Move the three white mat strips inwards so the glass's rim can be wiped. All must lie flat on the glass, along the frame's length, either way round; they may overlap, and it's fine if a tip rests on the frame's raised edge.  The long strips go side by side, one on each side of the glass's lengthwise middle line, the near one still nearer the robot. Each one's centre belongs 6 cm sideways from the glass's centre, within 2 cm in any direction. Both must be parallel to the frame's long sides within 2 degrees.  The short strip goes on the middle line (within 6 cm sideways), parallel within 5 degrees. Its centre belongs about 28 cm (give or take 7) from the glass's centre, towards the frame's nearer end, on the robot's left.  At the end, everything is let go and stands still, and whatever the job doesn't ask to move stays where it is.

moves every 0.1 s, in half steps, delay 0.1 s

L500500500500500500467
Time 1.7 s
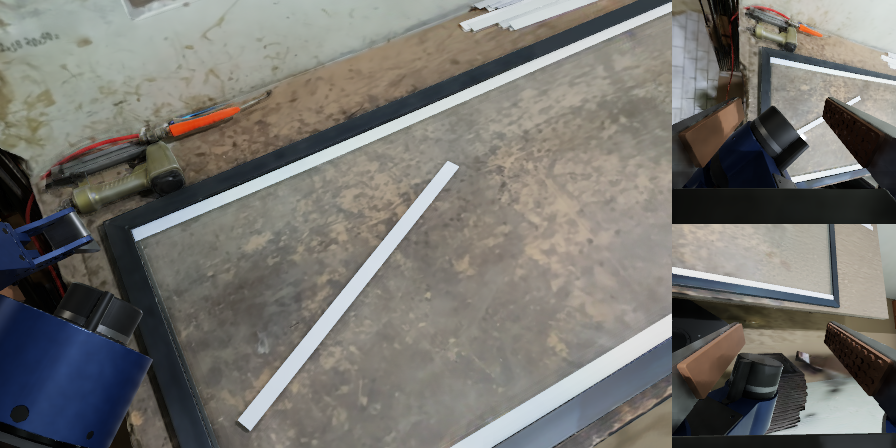C557 R688610295497583556585473545075 L431610311503585553584470544072

R502498504 L500502498498498500467
R502498504 L508508503498492500475
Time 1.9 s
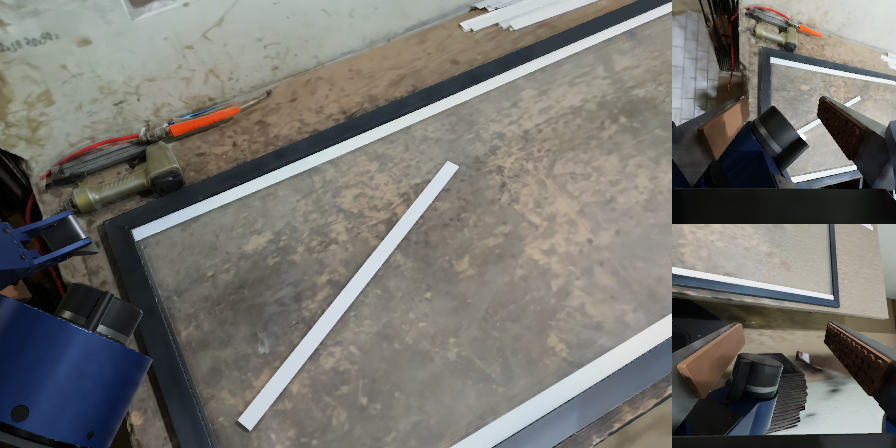C557 R688610295497583556585473546075 L431610312503585553583468546044

L515514507496488498495
L522526502492482497500
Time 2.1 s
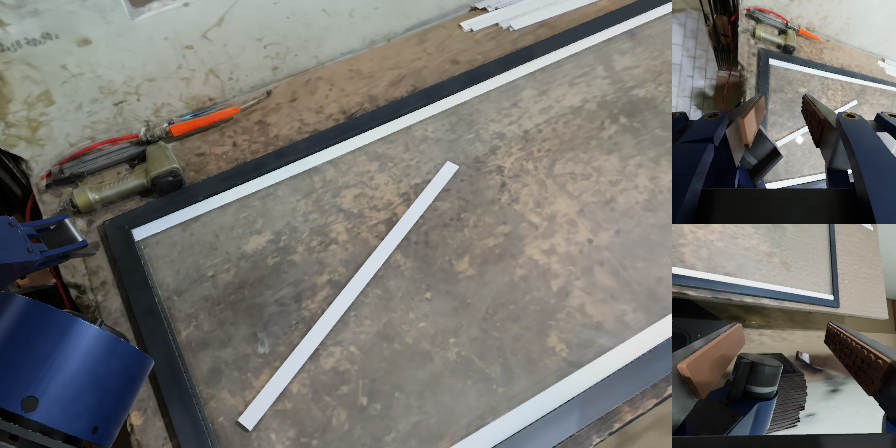C557 R688610295497583556585473546075 L434611314502585553580467551041

L528534504490476497500
L535540510490472495500
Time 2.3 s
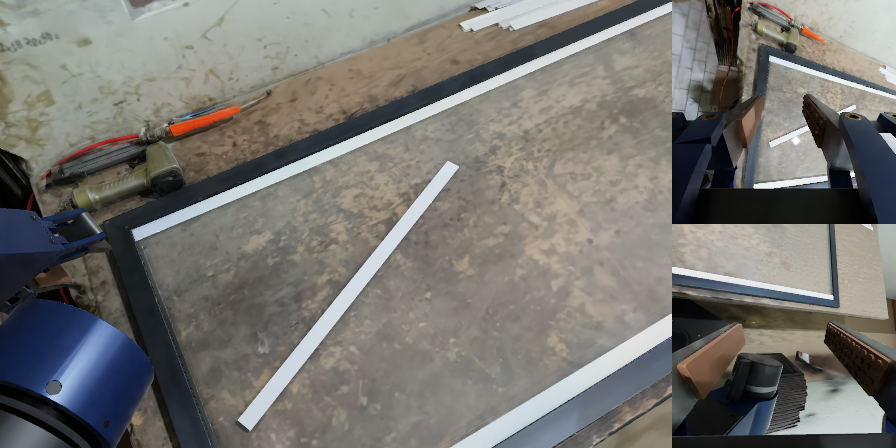C557 R688610295497583556585473545075 L437614316499585552573465559041

L539546509485468493500
L541548511486466495500
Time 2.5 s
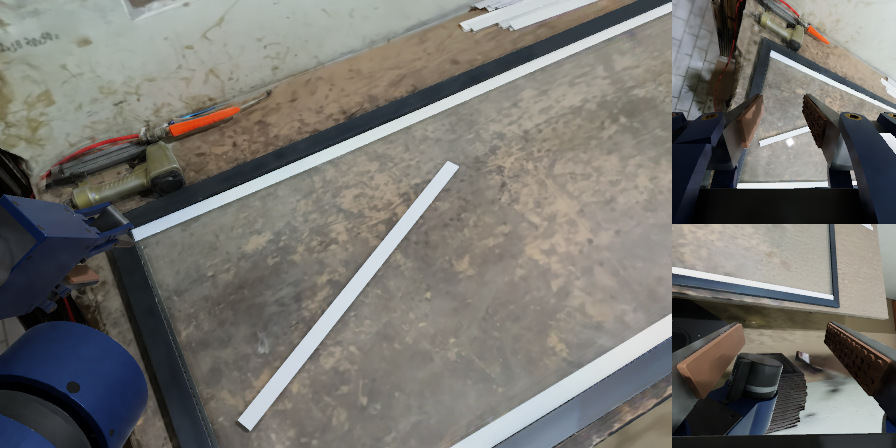C557 R688610295497583556585473545075 L441617317497587549564464568041

L541546511488470497500
L543544513490472495500
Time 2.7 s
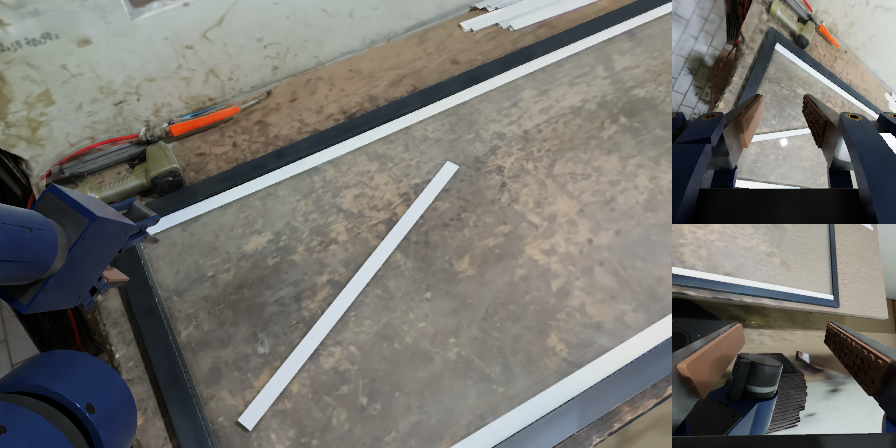C557 R688610295497583556585473545075 L446621319493589545554465577041

L543544515490470495500
L545546517488468495500
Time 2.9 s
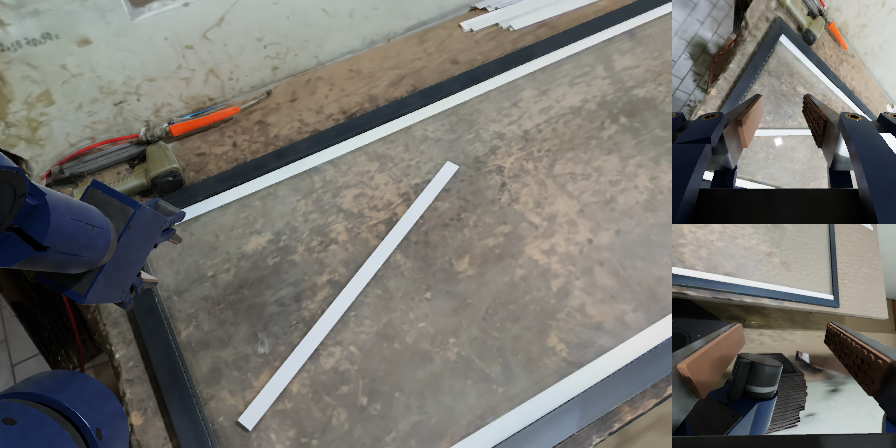C557 R688610295497583556585473545075 L452626322490591540538466586041

L552548521489468493500
L558552524489466493500
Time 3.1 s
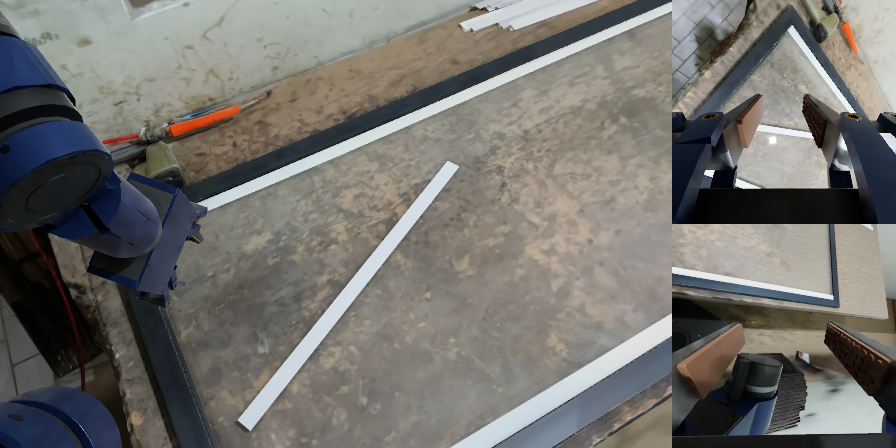C557 R688610295497583556585473545075 L458631324489593536524468592041

L560556524487462491500
L564560526487458491500
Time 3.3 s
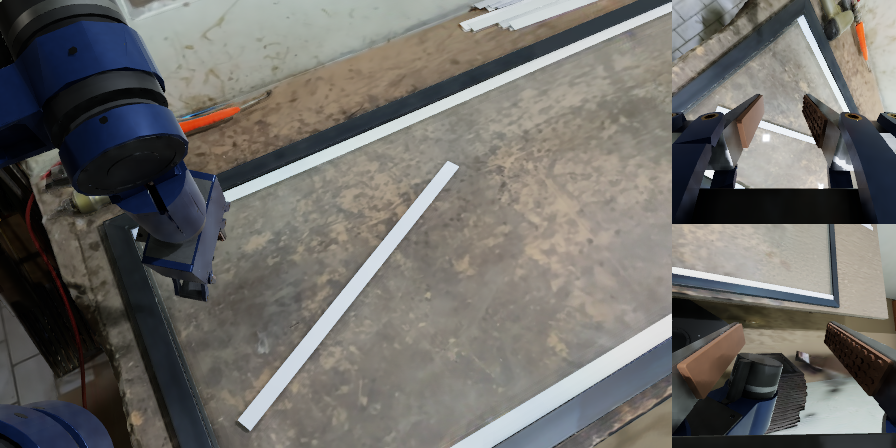C557 R688610295497583556585473545075 L464637328487595530506471595041

L566562528487456489500
L568564527487456489500
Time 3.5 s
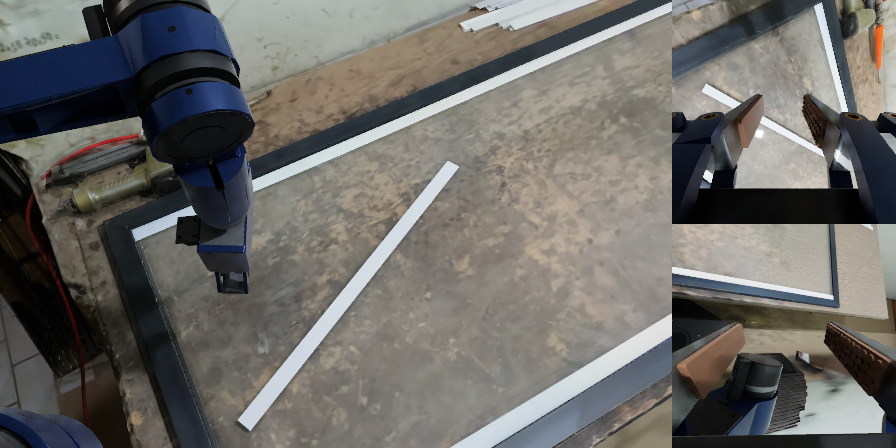C557 R688610295497583556585473545075 L472643331487596524488475596041

L568564527489454489500
L570568527489454489500
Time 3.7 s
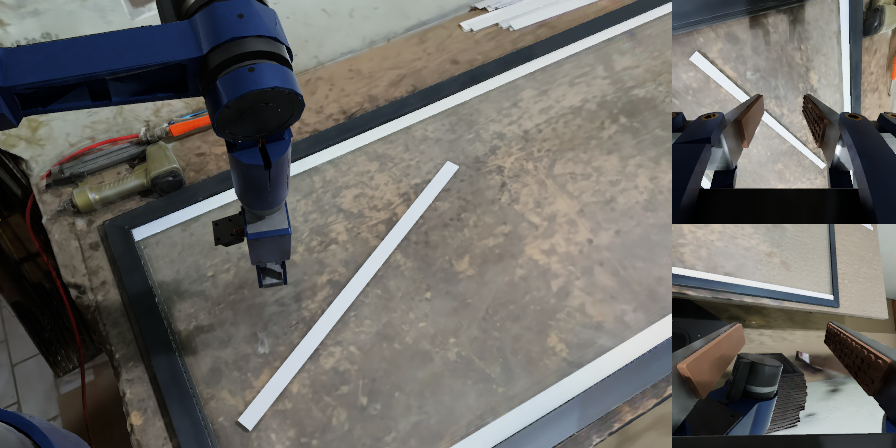C557 R688610295497583556585473545075 L479650335488598518469479593041

L568568527487454487500
L566572528487454487500
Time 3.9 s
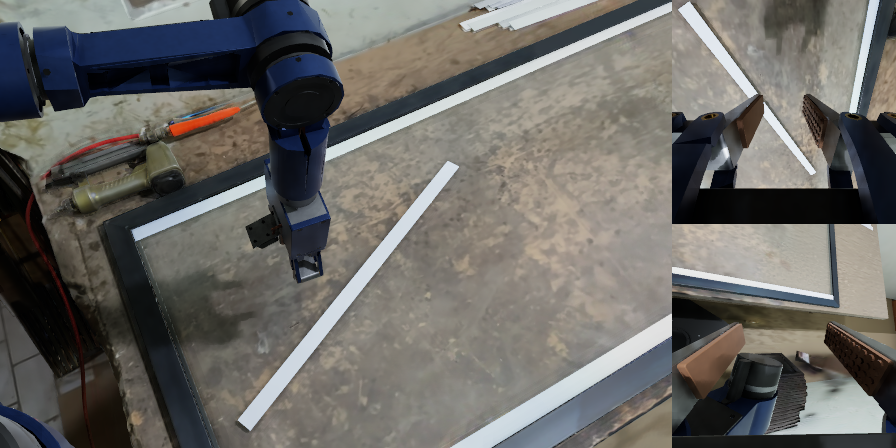C557 R688610295497583556585473545075 L486656338491599512451485586041

L566574528489454489500
L566578526489456489500
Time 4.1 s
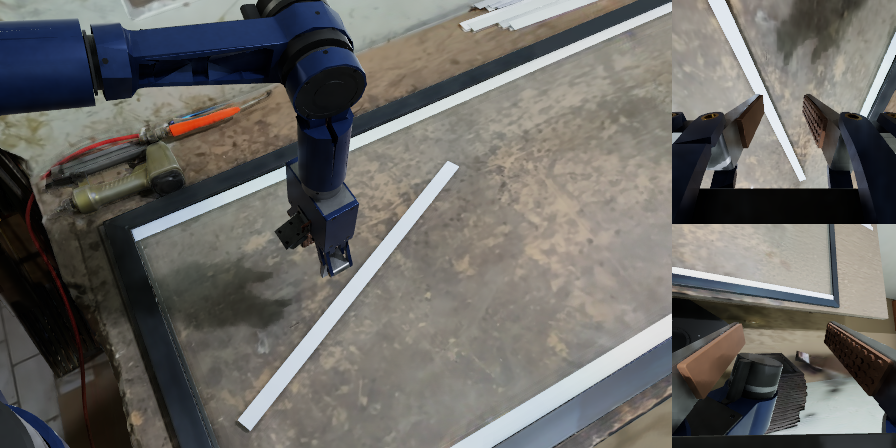C557 R688610295497583556585473545075 L493664342494600507436491576041

L564584524489458487500
L547578517491468491500
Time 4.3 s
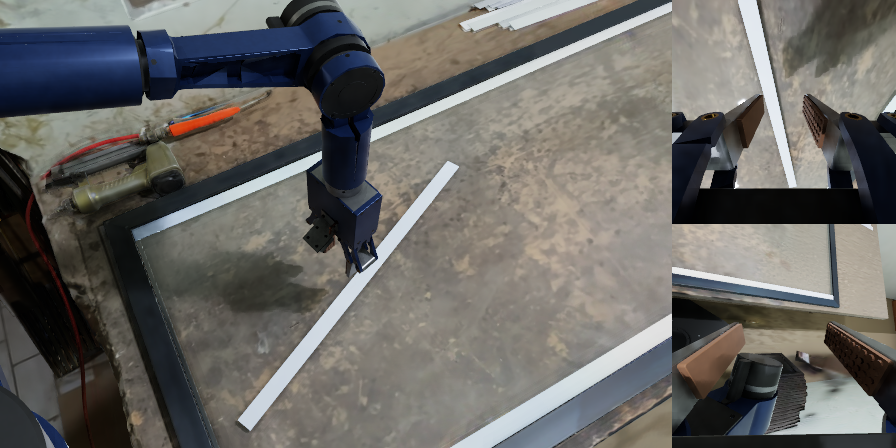C557 R688610295497583556585473545075 L500672345498600503425497566041

L533572510494478494500
L516548503496488498500
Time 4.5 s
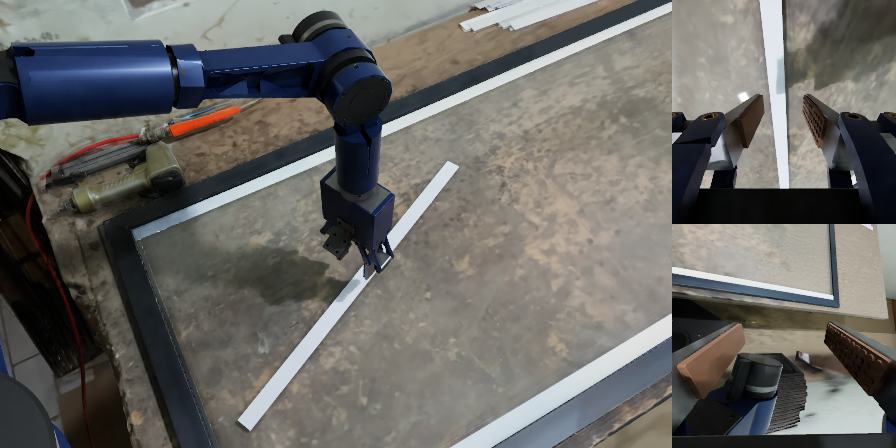C557 R688610295497583556585473545075 L503678346500600501421499561041

L504526498
L500510498
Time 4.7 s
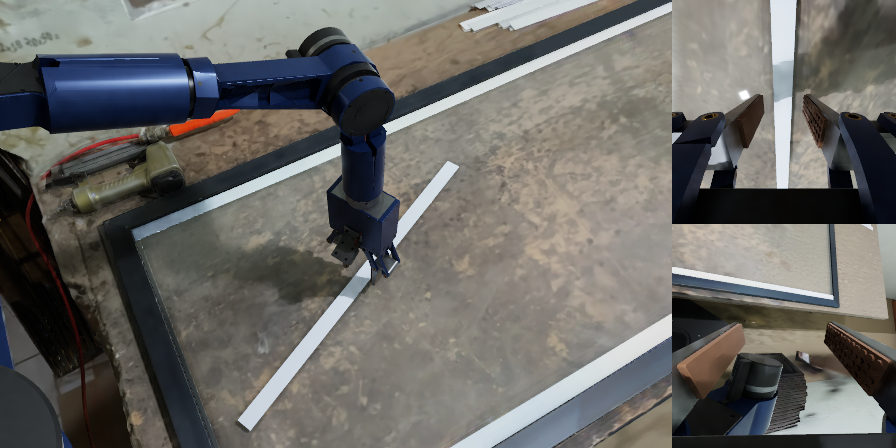C557 R688610295497583556585473545075 L503680346500600500420500559041

L498504498
hold
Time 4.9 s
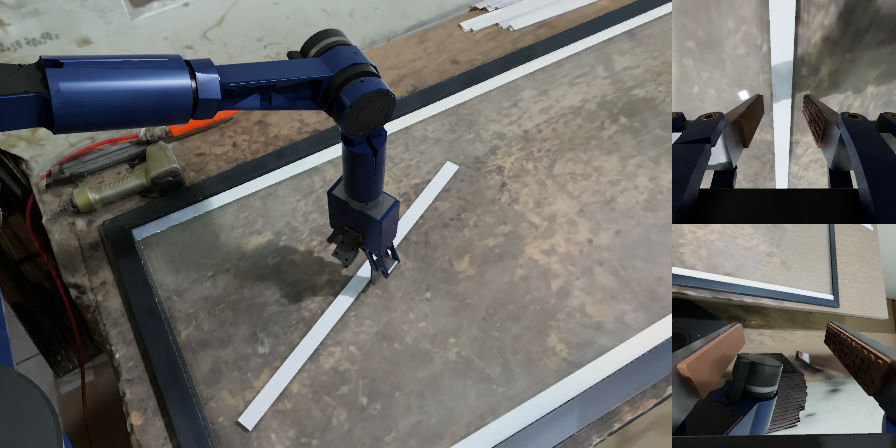C557 R688610295497583556585473545075 L503681346500600500420500559041

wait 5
L502502498
L500504500
L500504500
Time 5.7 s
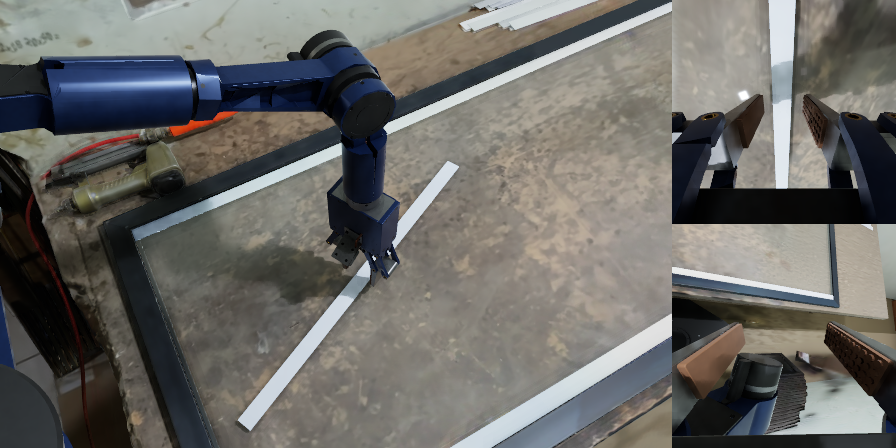C557 R688610295497583556585473545075 L503681345500600500420500560041

L500504500
L502506498
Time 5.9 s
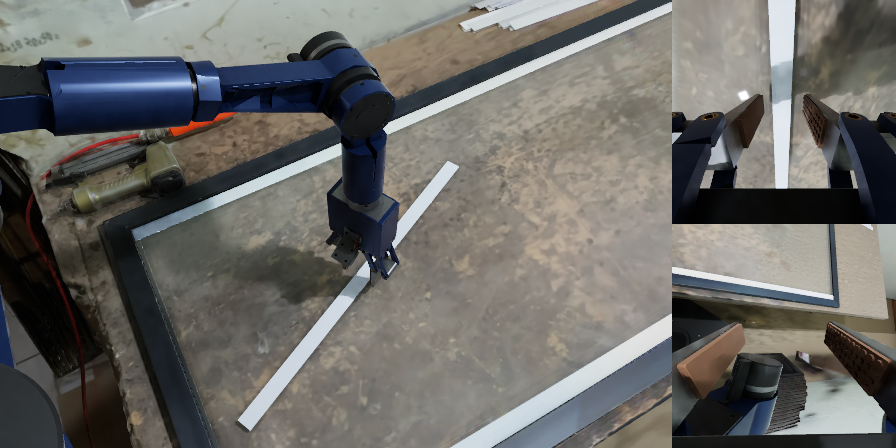C557 R688610295497583556585473545075 L503681346500600500420500560041

L502506500
L500506500
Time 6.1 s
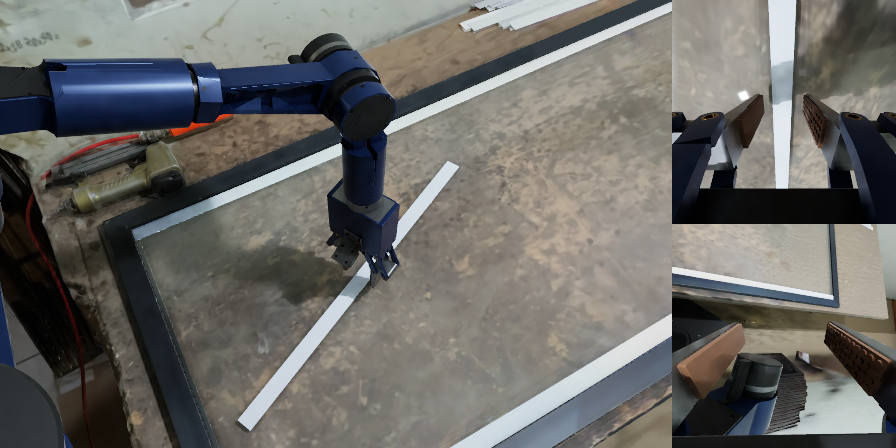C557 R688610295497583556585473545075 L503682345500600500420500560041

L500504500
hold
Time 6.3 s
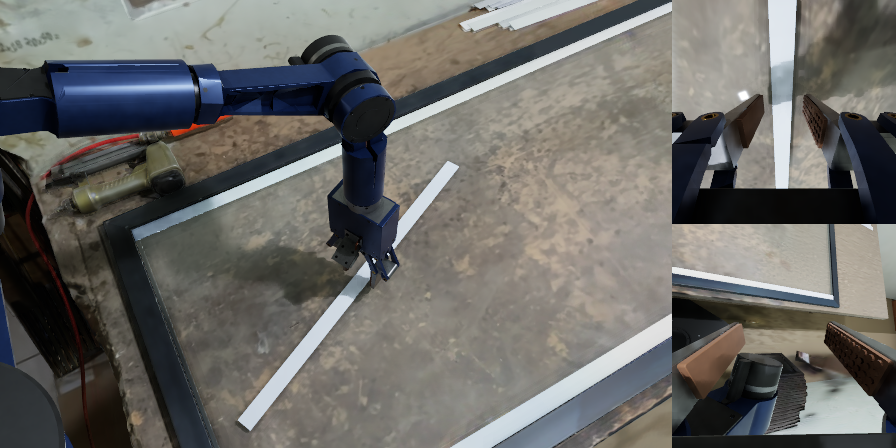C557 R688610295497583556585473545075 L503683346500600500420500560041

L502504500
L502506498
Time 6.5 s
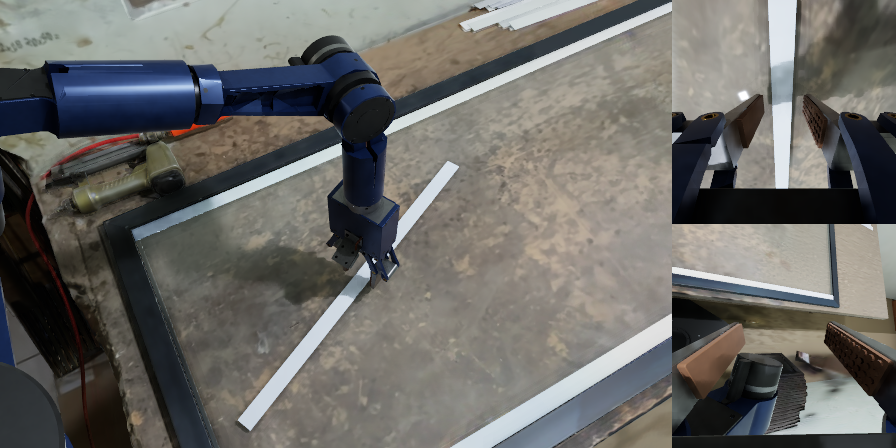C557 R688610295497583556585473545075 L503683345500600500420500560041

L500504498
L500504500
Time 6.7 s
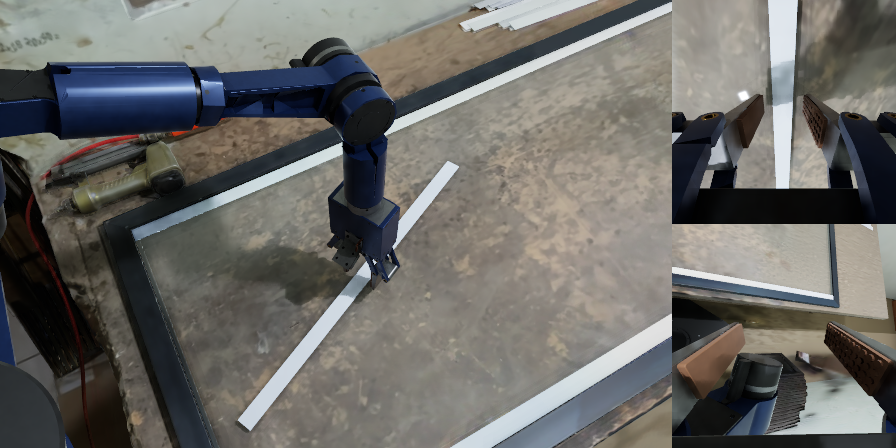C557 R688610295497583556585473545075 L503683345500600500420500560041

L500504500
L500504500
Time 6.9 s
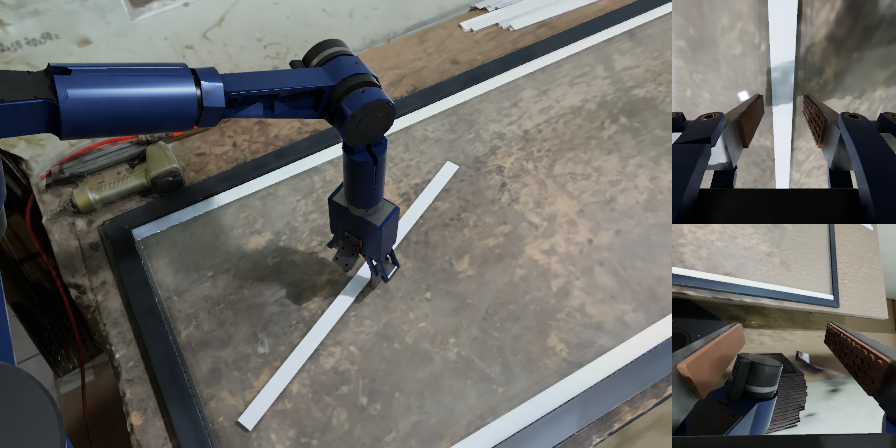C557 R688610295497583556585473545075 L503684345500600500420500560041

L500506500
L502506498
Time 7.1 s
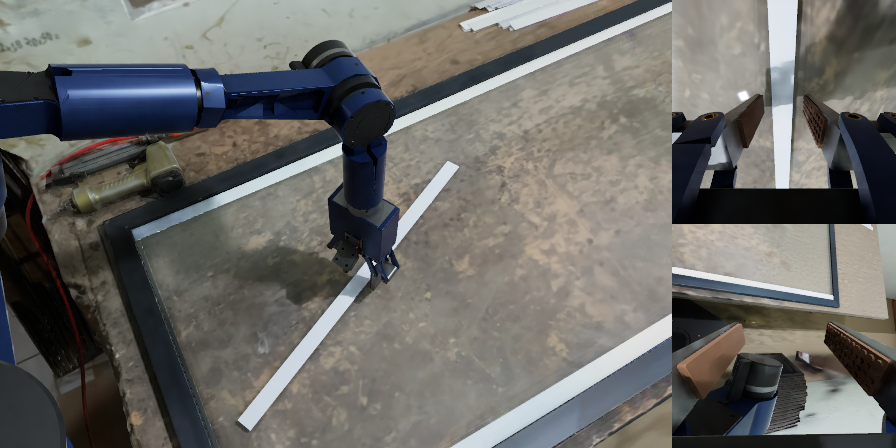C557 R688610295497583556585473545075 L503684345500600500420500560041

L502506500
L500500500
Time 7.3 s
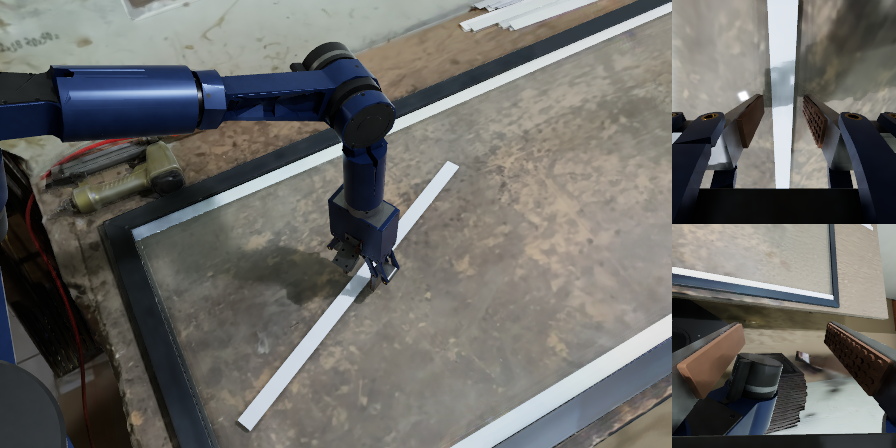C557 R688610295497583556585473545075 L503685345499600500420499560042

L500500500
L500500500
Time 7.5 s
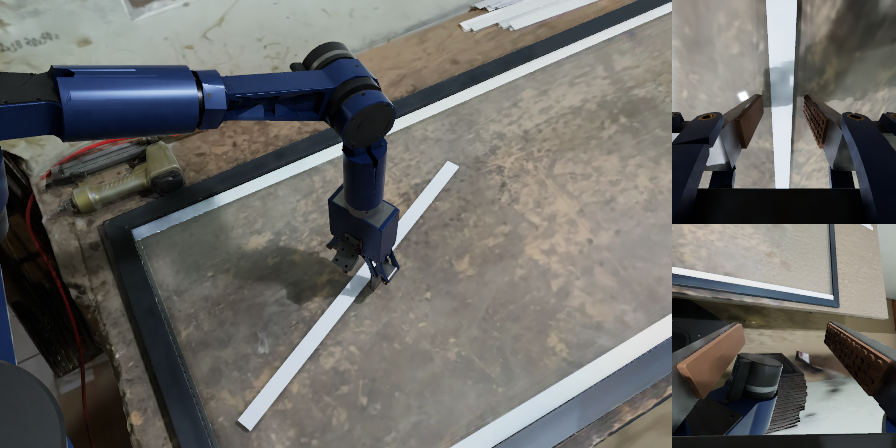C557 R688610295497583556585473545075 L503685346499600500420499560043

L498498500
L498496498
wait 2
